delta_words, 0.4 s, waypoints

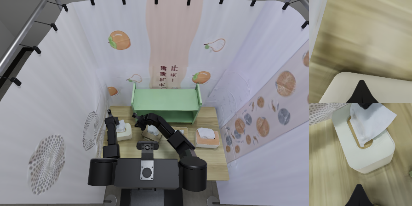R -146 1163 503, -70 72 -2, 21 24 95, 0. L -345 1270 569, -8 96 28, 95 -2 32, 0. Camera 1358, 0 85 52, 100 0 0

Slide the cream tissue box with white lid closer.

R down 5 away 2 tipaway 0 L down 10 near 75 tipnear 2
